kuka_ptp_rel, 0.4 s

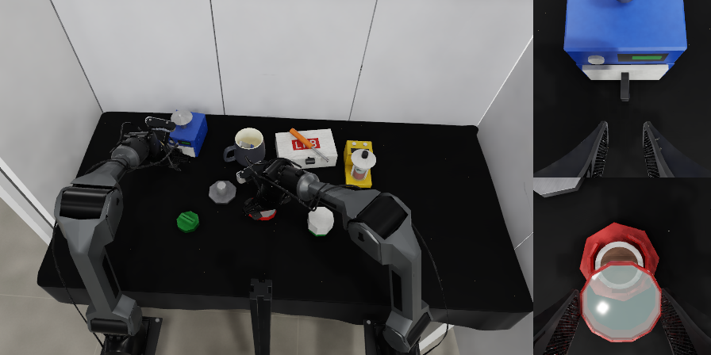R joints 46 113 -82 -6 50 15, 314 0 42, 22 15 -96, 56 -83 0, 61. L joints -4 104 -72 -6 30 11, 457 265 61, 50 -9 -86, -18 -98 0, 27. Camera -243 -19 961, 58 1 -81, 2 -100 0

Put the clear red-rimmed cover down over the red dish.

R: PTP_REL {A1 0.04, A2 -0.07, A3 0.07, A4 -0.01, A5 0.02, A6 0.01}
R: GRIP(51.1)
L: GRIP(26.4)
